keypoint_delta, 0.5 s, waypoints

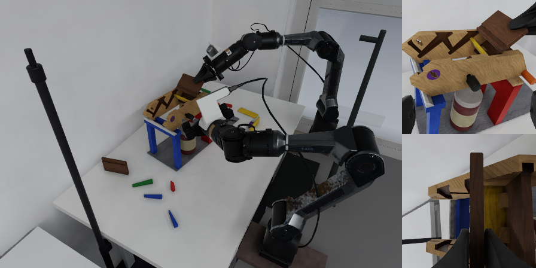R -7 492 911, -80 57 -19, 42 75 51, 10. L -3 480 676, -37 29 88, 88 -21 43, 88. Camera 775, 0 63 78, 100 0 0

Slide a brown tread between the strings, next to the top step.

R497507498503505506495491496 L500500500504499502496501498
